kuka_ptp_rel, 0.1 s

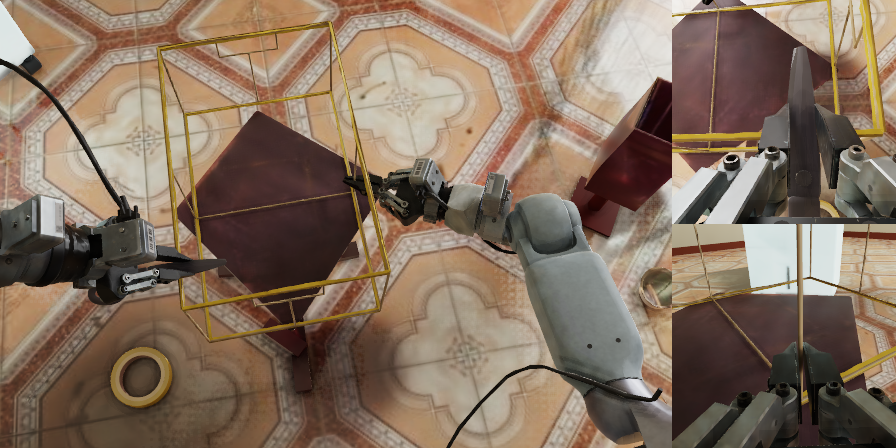R joints -28 70 -8 55 28 10 -60, 574 46 320, 21 96 -17, 98 -21 1, 5. L joints 152 -7 -114 -125 -44 28 50, 353 220 467, 27 -56 -78, -94 -31 -10, 16. Camera 127 4 1186, 39 6 -92, 14 -99 0

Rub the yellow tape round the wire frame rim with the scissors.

R: GRIP(0.0)
L: PTP_REL {A1 -0.02, A2 0.74, A3 -0.14, A4 0.92, A5 0.62, A6 -0.67, A7 0.75}
L: GRIP(0.0)
